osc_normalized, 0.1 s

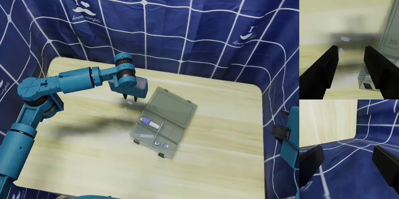R 377 -395 362, 56 0 -83, 83 -1 56, 72. L 517 101 85, 1 -2 -100, -11 -99 2, 37. Camera 70 -46 1138, 39 6 -92, 15 -99 0

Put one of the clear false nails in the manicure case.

[0.000, 0.000, 0.000, 0.000, 0.000, 0.000, -1.00, 0.006, 0.016, -0.009, 0.010, 0.007, 0.027, -0.05]
